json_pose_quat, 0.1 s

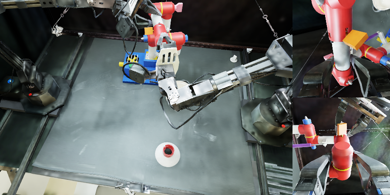R 72 -30 329, 96 29 4, -4 -2 100, 42. L 173 8 335, 27 -82 -50, -10 49 -86, 33. Camera -426 -59 777, 53 9 -84, 15 -99 -2
{"right": {"position": [0.072, -0.030, 0.329], "rotation": [0.429, 0.416, 0.554, 0.580], "gripper": 0.042}, "left": {"position": [0.173, 0.008, 0.335], "rotation": [0.095, -0.111, 0.859, -0.490], "gripper": 0.033}}

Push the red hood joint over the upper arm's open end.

{"right": {"position": [0.077, -0.028, 0.330], "rotation": [0.430, 0.418, 0.553, 0.578], "gripper": 0.000}, "left": {"position": [0.174, 0.008, 0.334], "rotation": [0.095, -0.112, 0.860, -0.489], "gripper": 0.000}}
